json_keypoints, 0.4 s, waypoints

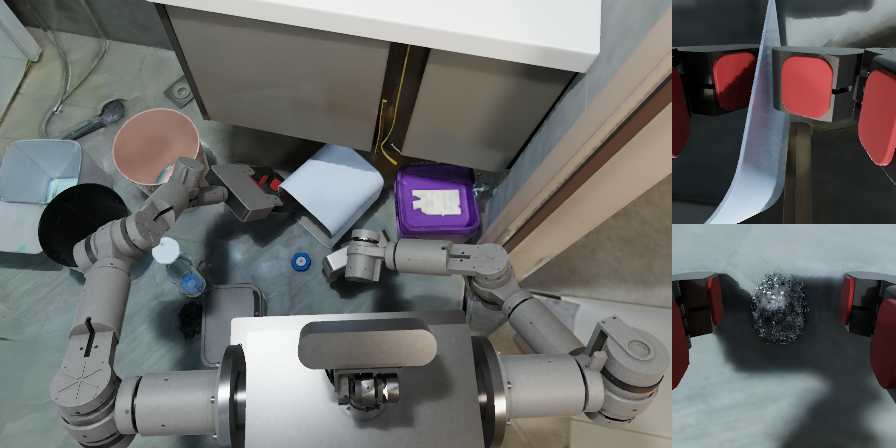R 392 -23 27, 12 4 -99, 39 -92 1, 106. L 645 153 77, 40 -52 -76, 80 60 1, 1. Camera -31 42 1570, 34 -2 -94, -4 -100 0
{"right": {"points": [377.6, -28.7, 145.6, 367.9, 34.6, 26.2, 417.1, -81.4, 27.1]}, "left": {"points": [597.8, 215.2, 167.5, 653.8, 159.1, 76.8, 636.8, 146.4, 76.6]}}

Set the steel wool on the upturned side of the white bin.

{"right": {"points": [380.0, -30.9, 137.5, 370.2, 32.7, 18.1, 418.4, -83.7, 18.7]}, "left": {"points": [597.8, 215.2, 167.6, 653.4, 158.8, 76.9, 637.4, 146.8, 76.7]}}
